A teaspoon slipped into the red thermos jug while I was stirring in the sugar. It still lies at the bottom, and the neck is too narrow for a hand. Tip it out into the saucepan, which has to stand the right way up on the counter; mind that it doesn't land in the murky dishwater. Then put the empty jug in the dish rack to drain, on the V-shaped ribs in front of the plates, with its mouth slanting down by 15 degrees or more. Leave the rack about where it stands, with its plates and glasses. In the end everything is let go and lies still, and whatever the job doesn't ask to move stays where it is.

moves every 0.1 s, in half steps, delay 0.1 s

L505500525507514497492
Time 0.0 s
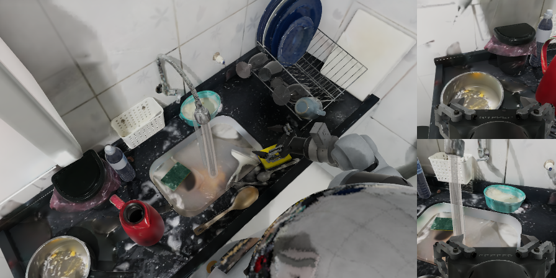C562 R539706359433559544556501583102e629664245 L410704249464558573590501543102e505655136

L512502548512528493492
L509506556513532491485
L509506556513532491490e392500487
L509506553513532491485e388498492
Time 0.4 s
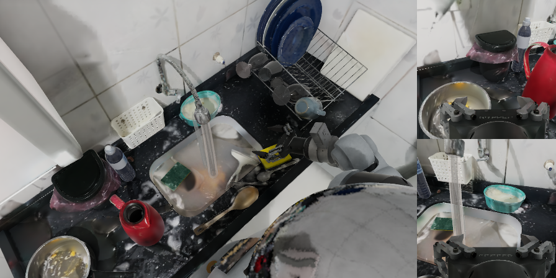C562 R539706359433559544556501583102e629664245 L413703259482553583597494524090e492658135

L510510551513534491490
L509508553513532491485
L506508554513532491490
L508506555513532491485
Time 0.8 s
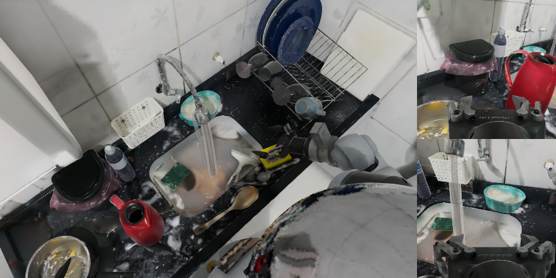C562 R539706359433559544556501583102e629664245 L416704271507544589599488498073e470659136

L506508554511532490490
L508508555513532491486
L506508554513532491490
L505510548511528490485
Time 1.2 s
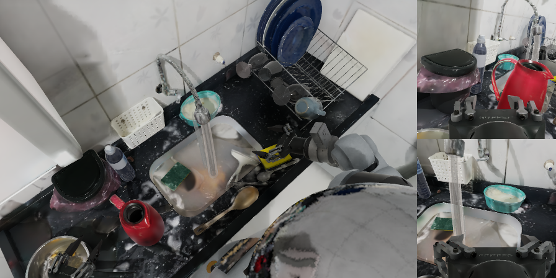C562 R539706359433559544556501583102e629664245 L420704283532534588595483472057e450663145

L500508540509522494490
L500508533506518494494
L497504519504510498500
L497504515504508498491
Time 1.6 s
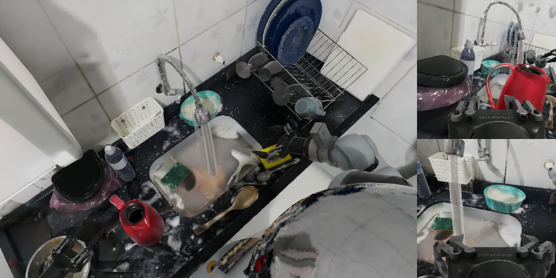C562 R539706359433559544556501583102e629664245 L421704291547527584588481457046e438667157

L505504515504510498491
L501504517504510498493
L500504514502508497500e475500524
L500504514502506497500e476494518
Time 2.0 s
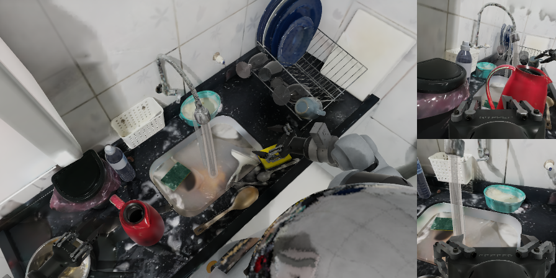C562 R539706359433559544556501583102e629664245 L422704294554523581584481450037e435669162

L501504510501506498500
L501502510503506499500
L500500512503506499500
L502502508e482492513
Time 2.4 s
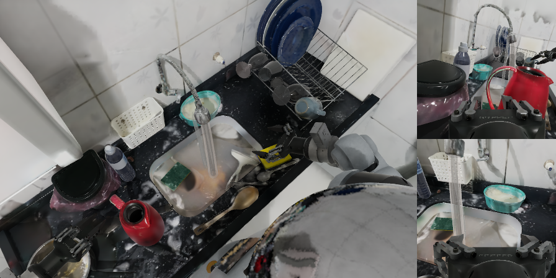C562 R539706359433559544556501583102e629664245 L422705296558521579582481446037e431669166

L500502504e486488503
L498504499
hold
hold
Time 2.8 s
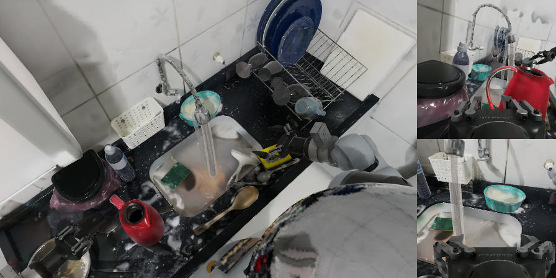C562 R539706359433559544556501583102e629664245 L422705297558521578581481445037e430669167

hold
L508508522501498498500
L519516541501496498500
L521514530
L522508526
L519506529
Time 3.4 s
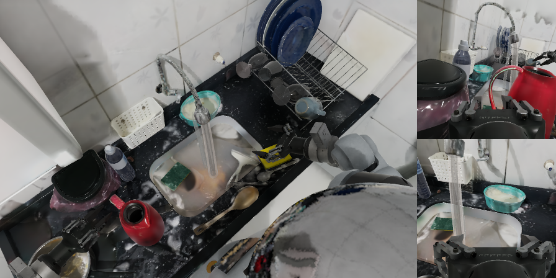C562 R539706359433559544556501583102e629664245 L425707302557520580582481446037e430671170

L527506529e498506511
L515504517e495498504
L511502512
L509502513
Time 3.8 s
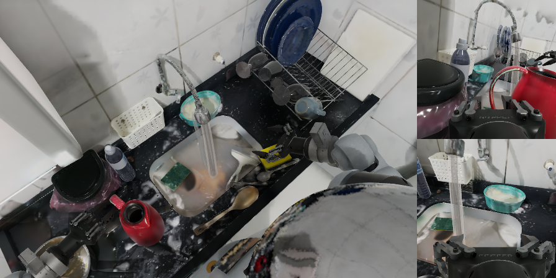C562 R539706359433559544556501583102e629664245 L428708307557520580582481446037e430673172

L512504515
L513504513
L510502511
L510502511
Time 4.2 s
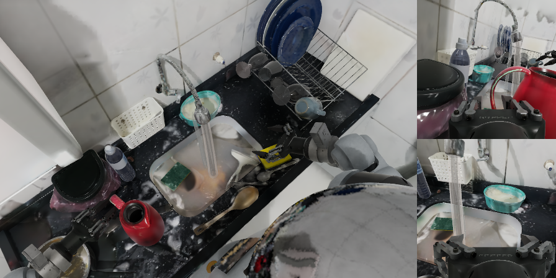C562 R539706359433559544556501583102e629664245 L429709310557520580582481446037e430674173

L510502511
L511504509
L507502507500500500464
L505500503500500500464
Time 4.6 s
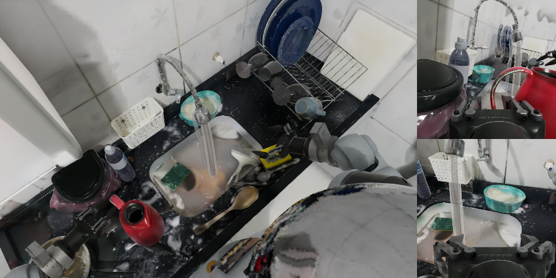C562 R539706359433559544556501583102e629664245 L430709311557520580582481446037e430675174

L503500502500500500475
L502500501500500500490
L502500501500500500490
L502500501500500500490
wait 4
L500474500500496500490
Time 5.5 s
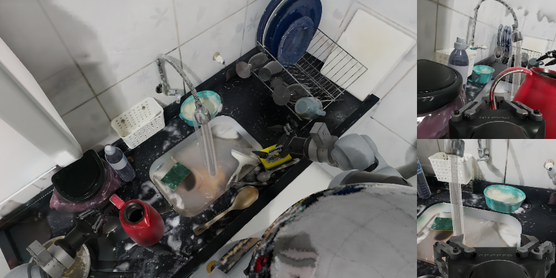C562 R539706359433559544556501583102e629664245 L431709312557520580582481446011e431675175

L500448500500494500490
L494428494504490505490
L489422491505486508490
L489428484505484510490
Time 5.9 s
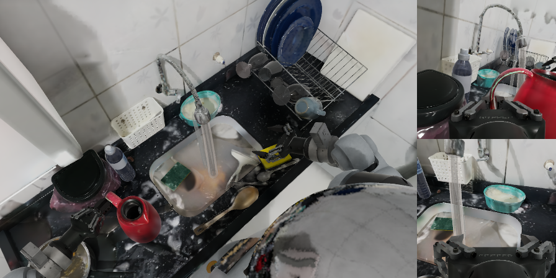C562 R539706359433559544556501583102e629664245 L429701311550522584586482453011e431671168

L487426482509482513490
L487430480507482512490
L489428481507482512490e532478450
L486428481507480514490e539484454
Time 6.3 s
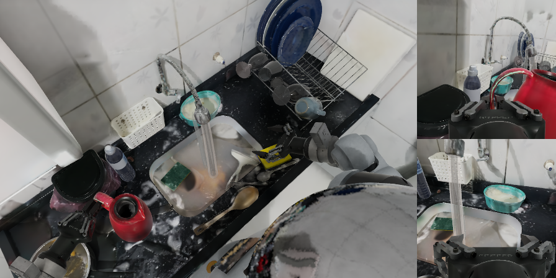C562 R539706359433559544556501583102e629664245 L424689307535523591594491466011e435664157

L487428482509480513490
L489428481507480512490
L487428482506480513490
L497452491506490509490
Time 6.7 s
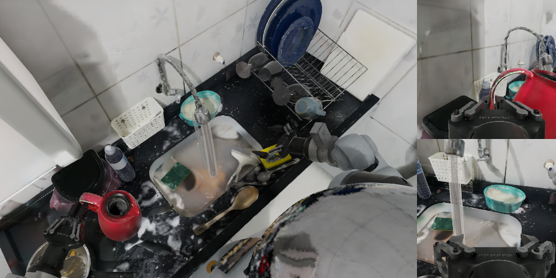C562 R539706359433559544556501583102e629664245 L419677303517523596598501482011e443662149

L508478498
L504494500
L503490502
L503490502
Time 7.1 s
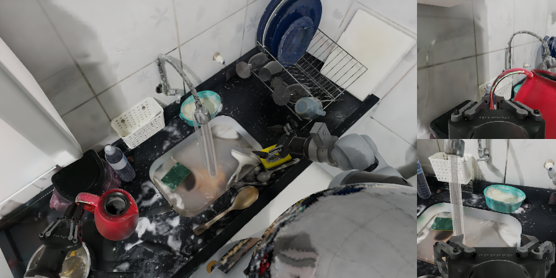C562 R539706359433559544556501583102e629664245 L419674302514522597599503485011e446662147

L503490502
L503492502
L502492501
L500496500
hold
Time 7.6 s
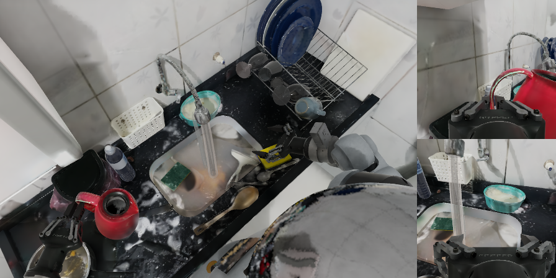C562 R539706359433559544556501583102e629664245 L420673303514521597599503485011e446662147

hold
hold
L485494486500494514490
L468488472500488529490
L465488466500484533490
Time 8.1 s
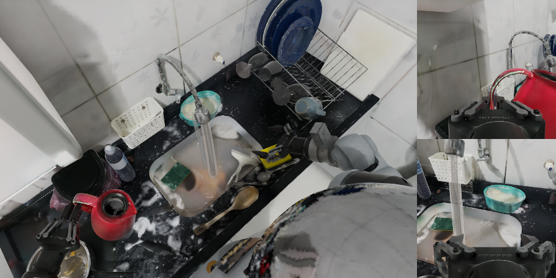C562 R539706359433559544556501583102e629664245 L418672302512521597599508486011e447662146

L468486465500484533490
L468486465500484533490
L465484466502484534490
L467486467502484534490
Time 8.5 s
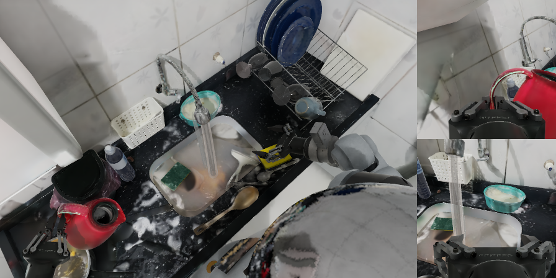C562 R539706359433559544556501583102e629664245 L410670294495522597595533497011e456660141

L465486466500482533490
L466490464500484533490
L466494464499486535490
L462506463494486534490
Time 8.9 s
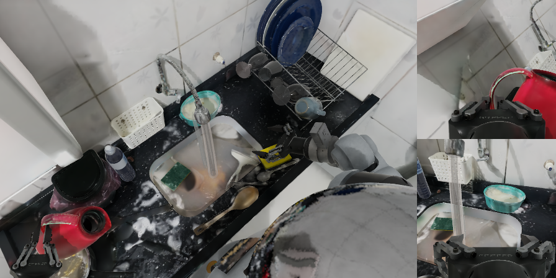C562 R539706359433559544556501583102e629664245 L402667287477518596581558508011e467660137

L462510463493486533490
L463512462493486533490
L463512462493486533490
L461514461490486534490
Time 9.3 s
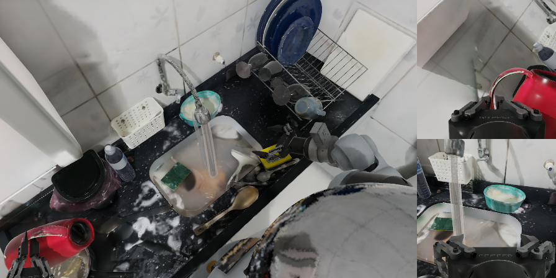C562 R539706359433559544556501583102e629664245 L395668280466516593565575512011e474659135

L461518461490486534490
L461518461491488532490
L463520462491488532490
L462520463490486534490
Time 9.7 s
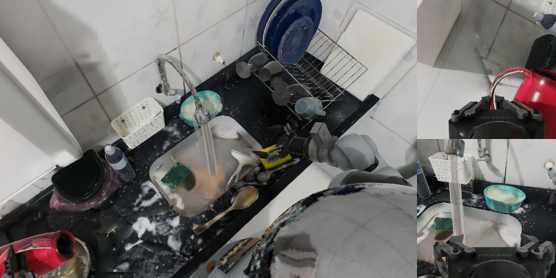C562 R539706359433559544556501583102e629664245 L386671272453510588539591510011e480659135

L465522466491488532490
L476524475490490534490
L481526481487490535490
L488530485487492532490
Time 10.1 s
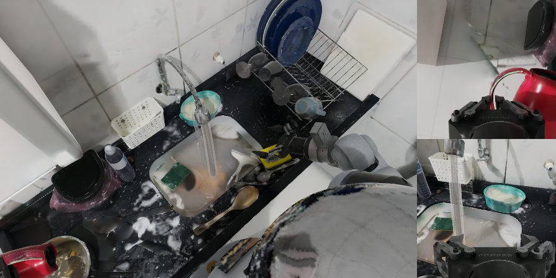C562 R539706359433559544556501583102e629664245 L380675266444504583514599505011e484661136

L490530489486494534490
L494532491486494534490
L494530491486494534490
L494530491486494534490
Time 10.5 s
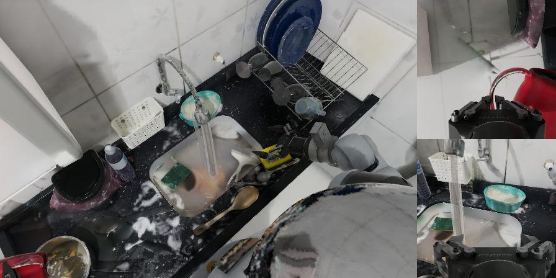C562 R539706359433559544556501583102e629664245 L379681264441499581490599494011e485663137

L491530492487494535490
L496526495486494534490
L502522497485494531490
L512508503489498528490
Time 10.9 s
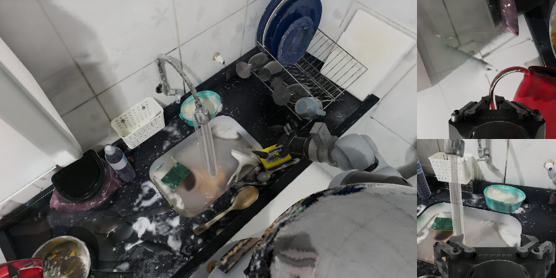C562 R539706359433559544556501583102e629664245 L378687263439493579467593482012e484666139

L517502506491498525490
L521494509490498522490
L526492512490500522490
L529488514490500522490
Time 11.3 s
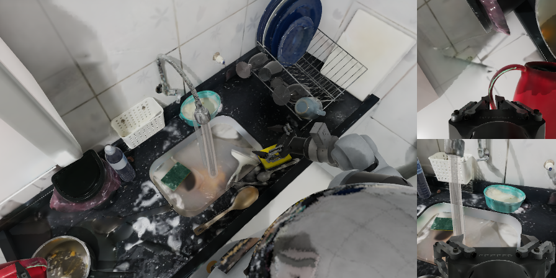C562 R539706359433559544556501583102e629664245 L381688265439489579452584474012e484667140

L529488514490500522490
L527482513490500522490
L528476511490502522490
L527458510491502521490
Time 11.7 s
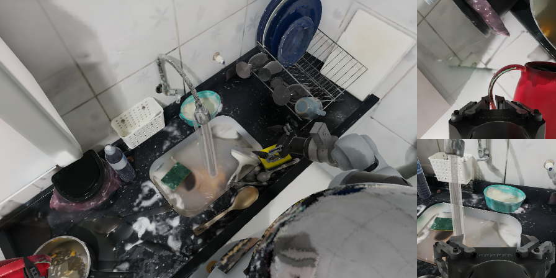C562 R539706359433559544556501583102e629664245 L385687267441487580442575469012e484666139

L524444511491500521490
L521430511493500522490
L521428511494502520490
L513452506497502512490e509492494
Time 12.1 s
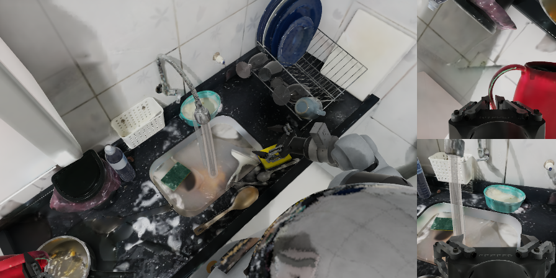C562 R539706359433559544556501583102e629664245 L390677269443485581432563464012e484663137

L508476503e512502500
L504492498
L503490499
L503492499
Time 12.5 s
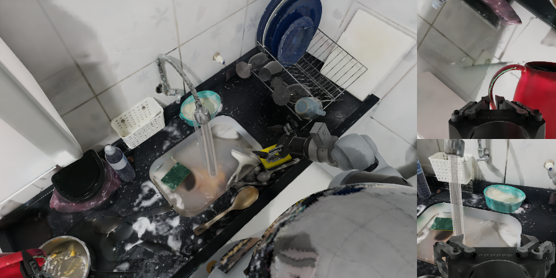C562 R539706359433559544556501583102e629664245 L391673270444484581430561464012e485662136

L503492499
L501494498
L501496498
hold
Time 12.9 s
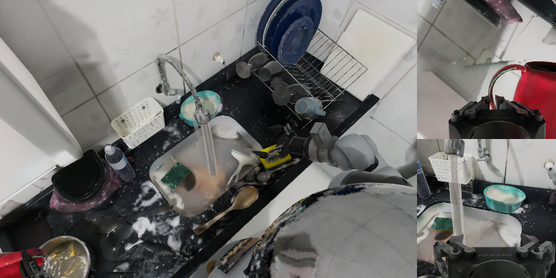C562 R539706359433559544556501583102e629664245 L391673270444484581429561464012e485662137

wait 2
L507526504497500505490
L512552508496500509490
L513570509495500508490
L513572506494498510490e525538528
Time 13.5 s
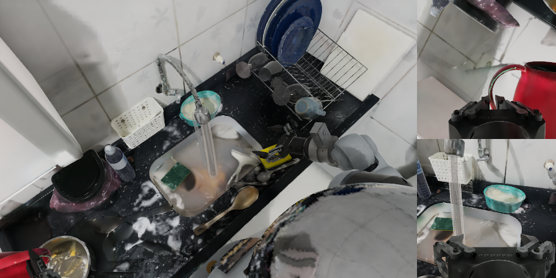C562 R539706359433559544556501583102e629664245 L393678271445482582426556463012e486664138

L518558509490500515490e534540532
L519546512489498517490
L517528511490498520490
L519522512490500520490
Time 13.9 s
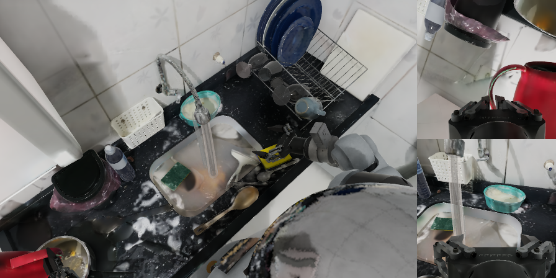C562 R539706359433559544556501583102e629664245 L397687272447481583420545459012e491670143

L519520512489500521490e540528530
L521520511490500520490e550532537
L516518508491498518490
L513516509489498521490
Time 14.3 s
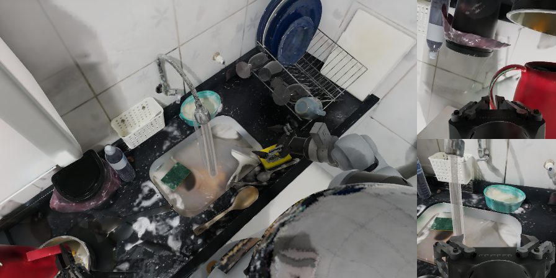C562 R539706359433559544556501583102e629664245 L403692275451480585414526457012e497675148

L515514510491498518490
L513514509493498515490e519514519
L510512506495498511490e515512517
L502506504498498506490
